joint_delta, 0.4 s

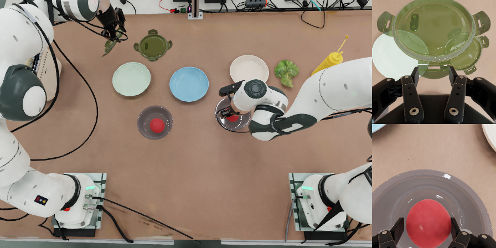R joints 35 17 8 -143 -25 166 45, 352 -171 37, 14 5 -99, 35 -94 0, 73. L joints -22 24 10 -96 -13 124 -70, 662 335 227, 6 -14 -99, 90 -43 11, 53. Camera -31 20 1041, 32 3 -95, 0 -100 -3

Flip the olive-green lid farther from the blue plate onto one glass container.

R482475525496539476467501 L469432486424453552400460
